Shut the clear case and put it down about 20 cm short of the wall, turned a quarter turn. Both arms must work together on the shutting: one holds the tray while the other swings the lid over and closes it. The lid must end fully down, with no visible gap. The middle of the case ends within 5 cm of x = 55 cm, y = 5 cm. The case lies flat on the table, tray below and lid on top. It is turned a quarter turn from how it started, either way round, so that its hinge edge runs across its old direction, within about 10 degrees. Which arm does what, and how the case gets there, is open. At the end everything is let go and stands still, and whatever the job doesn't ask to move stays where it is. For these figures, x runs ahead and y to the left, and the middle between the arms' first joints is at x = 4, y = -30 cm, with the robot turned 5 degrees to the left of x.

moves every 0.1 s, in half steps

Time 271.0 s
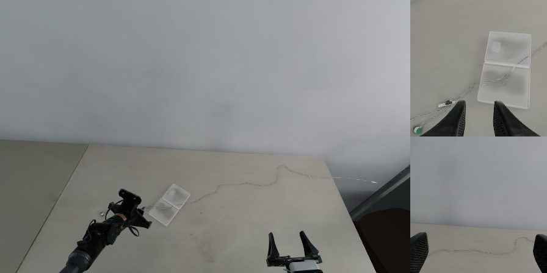C546 R571677314493493600600500507100 L442701343517575564591513461026

L516554531468508506495
L516556527470508504500
L515558525470508504500
L513552521474508501500
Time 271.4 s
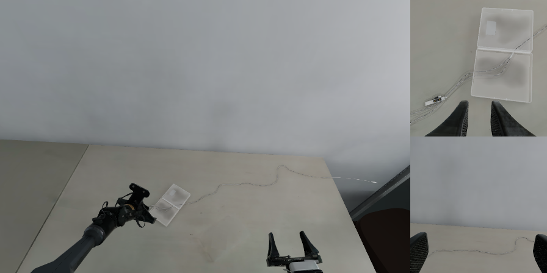C546 R571677314493493600600500507100 L444711347517585550589508455023

L511548517476506501500
L511542515480506501500
L511540513482506501500
L509532510484504501500
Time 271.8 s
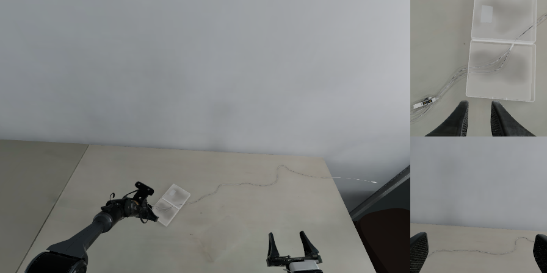C546 R571677314493493600600500507100 L445718349517590540587505451023

L506528508486504499500
L506524506488502499500
L506522506490502499500
L506520506490502499500
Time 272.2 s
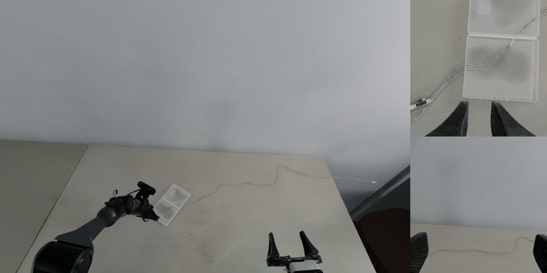C546 R571677314493493600600500507100 L446722350518592534587502450023

L506518506490504499500
L506518506490504499500
L506514504492502500500
L506510502
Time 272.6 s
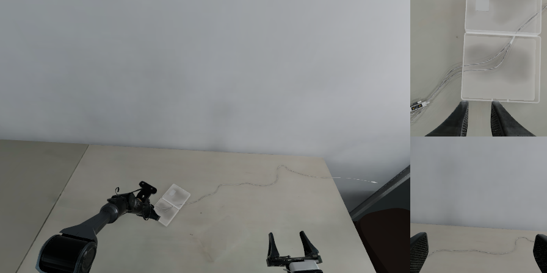C546 R571677314493493600600500507100 L446724351518593531586500449023

L504504502
L502504502
L504502502
L504504500
